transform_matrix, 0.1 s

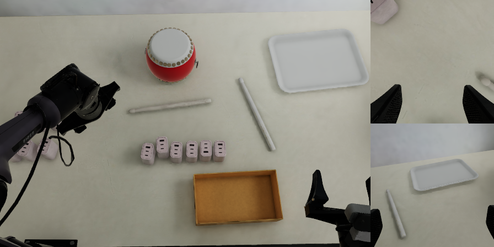R 177 -310 209, 96 -4 -26, -6 -100 -6, 100. L 334 236 112, 18 17 -97, 73 -69 2, 60. Camera 17 -13 858, 38 3 -93, 5 -100 -1
right matrix: 0.256 -0.060 0.965 0.177 -0.078 -0.996 -0.041 -0.310 0.964 -0.065 -0.259 0.209; gripper: 0.100
left matrix: 0.663 0.727 0.180 0.334 0.708 -0.687 0.166 0.236 0.244 0.017 -0.970 0.112; gripper: 0.060

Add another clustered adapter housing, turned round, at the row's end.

right matrix: 0.255 -0.060 0.965 0.177 -0.078 -0.996 -0.041 -0.310 0.964 -0.065 -0.259 0.209
left matrix: 0.330 0.939 0.098 0.341 0.908 -0.344 0.240 0.295 0.258 0.009 -0.966 0.107; gripper: 0.062
